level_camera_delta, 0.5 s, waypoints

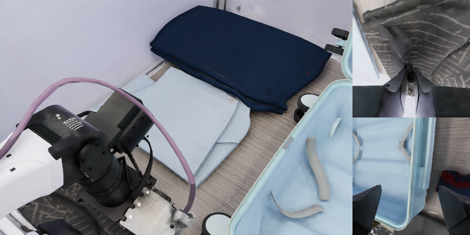R 474 528 150, 6 60 80, 73 52 -44, 88. L -106 626 431, 20 95 26, -57 33 -75, 9. Camera 698, -1 72 69, 100 1 0

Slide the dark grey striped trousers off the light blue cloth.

R500500500 L513519512502501498491
